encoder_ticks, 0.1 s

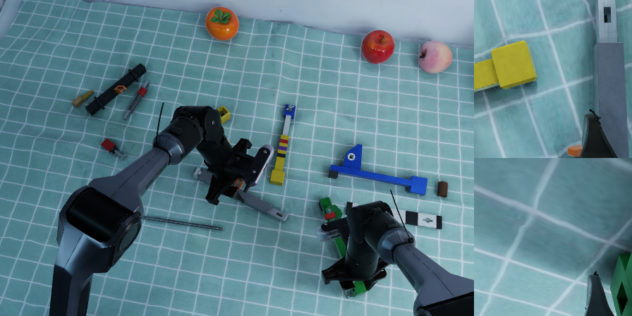R joints 23 105 -54 2 61 -4, 212 -199 24, -29 -13 -95, 42 -91 0, 36. L joints -21 124 -95 -29 67 98, 363 47 58, -14 -41 -90, -94 33 -1, 39. Camera -5 3 1022, 41 6 -91, 15 -99 0
2315,3244,1432,2067,2747,2004,36,1812,3459,972,1717,2813,3164,39

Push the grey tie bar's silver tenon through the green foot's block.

2315,3244,1432,2067,2747,2004,36,1792,3480,997,1700,2758,3172,40
